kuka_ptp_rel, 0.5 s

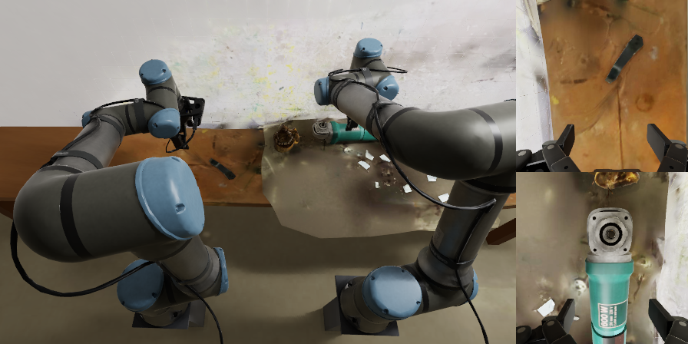R joints -76 -112 -96 -63 89 -80, 619 -293 108, 1 -1 -100, 100 7 1, 88. L joints -75 -90 -118 -56 86 108, 496 272 153, 10 -7 -99, -99 6 -11, 88. Camera -134 1 953, 52 3 -85, 3 -100 -1

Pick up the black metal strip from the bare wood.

L: PTP_REL {A1 -7.54, A2 -9.06, A3 -1.56, A4 7.25, A5 3.77, A6 16.17}
